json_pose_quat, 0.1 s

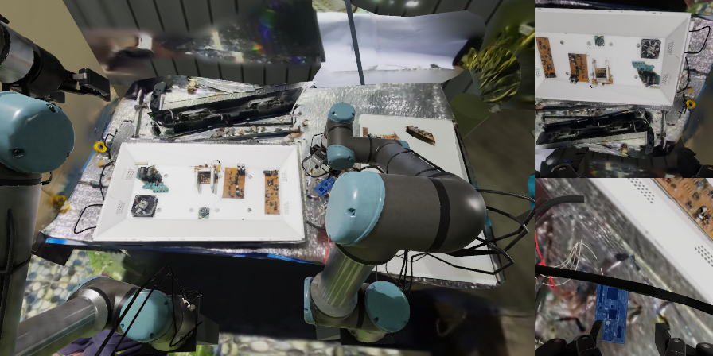R 498 -235 89, 0 0 -100, 73 68 0, 58. L 369 361 593, 49 -2 -87, -1 100 -2, 88. Camera -93 6 1002, 53 -2 -85, -4 -100 0
{"right": {"position": [0.498, -0.235, 0.089], "rotation": [0.001, 0.397, 0.918, 0.000], "gripper": 0.058}, "left": {"position": [0.369, 0.361, 0.593], "rotation": [0.254, -0.005, 0.967, -0.010], "gripper": 0.088}}

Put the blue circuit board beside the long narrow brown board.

{"right": {"position": [0.482, -0.252, 0.084], "rotation": [0.001, 0.411, 0.912, 0.001]}}
